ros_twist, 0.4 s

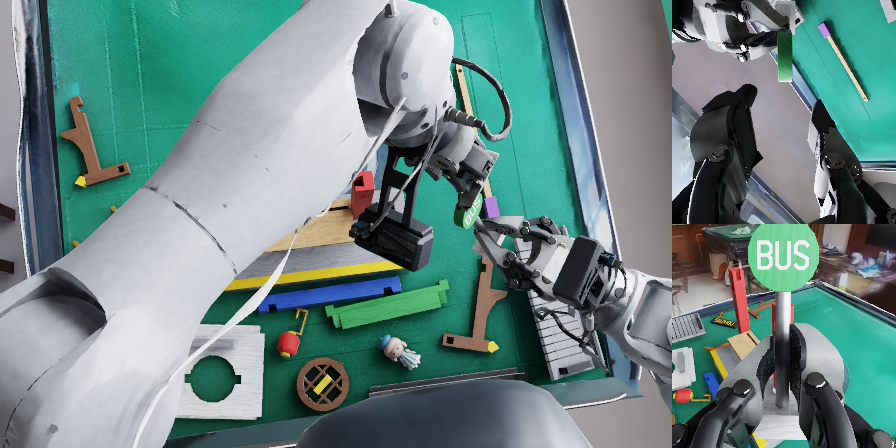R 336 -155 304, 57 81 7, 81 -58 4, 10. L 376 -112 418, -23 -37 -90, 54 72 -43, 34. Camera 216 33 1147, 17 -2 -98, -13 -99 0

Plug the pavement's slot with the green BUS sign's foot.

right_twist: {linear: {x: 0.000, y: 0.000, z: 0.000}, angular: {x: 0.00, y: 0.00, z: 0.00}}
right_gripper: {position: 0.000}
left_twist: {linear: {x: -0.015, y: -0.024, z: -0.063}, angular: {x: 0.01, y: -0.01, z: 0.00}}
left_gripper: {position: 0.032}
